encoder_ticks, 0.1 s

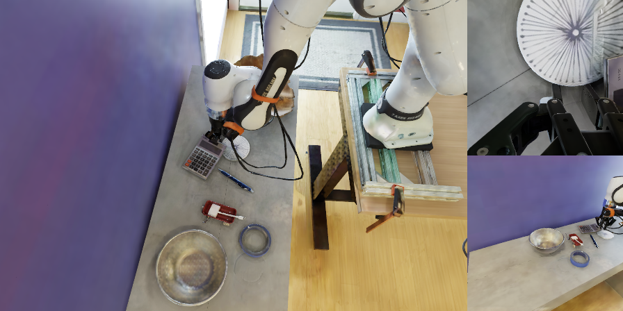R joints 4 37 0 -123 -1 161 43, 548 47 13, -1 1 -100, 59 80 0, 29. Camera 470 595 937, 3 -46 -89, -100 -7 0
2098,2467,2050,648,2037,3877,2535,29

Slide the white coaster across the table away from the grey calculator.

2159,2418,2018,543,2024,3946,2575,28
